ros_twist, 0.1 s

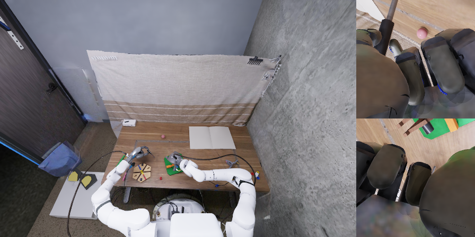R 460 95 221, 7 7 -99, -90 -42 -9, 92, tips -25 -114 238, -28 -220 239, 4 -138 136, 28 -137 128, 36 -151 114. L 608 312 157, 11 -87 -48, 94 24 -22, 14, tips -50 156 218, -49 177 219, -24 140 124, -1 144 121, 16 150 113. Camera -42 73 1317, 67 -2 -74, -2 -100 1

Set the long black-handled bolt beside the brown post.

right_twist: {linear: {x: 0.000, y: 0.000, z: 0.000}, angular: {x: 0.00, y: 0.00, z: 0.00}}
right_gripper: {position: 0.094}
right_thumb: {thumb_x: 0.000, thumb_y: 0.000, thumb_z: 0.000}
right_index: {index_x: 0.000, index_y: 0.000, index_z: 0.000}
right_middle: {middle_x: 0.000, middle_y: 0.000, middle_z: 0.000}
right_ring: {ring_x: 0.000, ring_y: 0.000, ring_z: 0.000}
right_little: {little_x: 0.000, little_y: 0.000, little_z: 0.000}
left_twist: {linear: {x: -0.046, y: -0.030, z: 0.013}, angular: {x: -0.53, y: 0.21, z: 0.37}}
left_gripper: {position: 0.000}
left_thumb: {thumb_x: 0.000, thumb_y: 0.000, thumb_z: 0.000}
left_index: {index_x: 0.000, index_y: 0.000, index_z: 0.000}
left_middle: {middle_x: 0.000, middle_y: 0.000, middle_z: 0.000}
left_ring: {ring_x: 0.000, ring_y: 0.000, ring_z: 0.000}
left_little: {little_x: 0.000, little_y: 0.000, little_z: 0.000}
